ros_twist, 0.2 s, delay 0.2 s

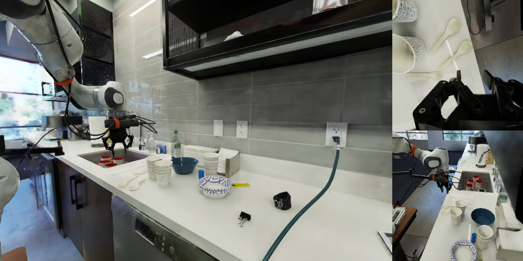R 389 336 150, 1 1 -100, -98 20 -1, 44. Camera 112 -436 347, 73 67 -10, 68 -74 0

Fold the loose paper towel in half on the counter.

twist: {linear: {x: -0.009, y: 0.155, z: -0.122}, angular: {x: -0.02, y: 0.01, z: 0.21}}
gripper: {position: 0.038}
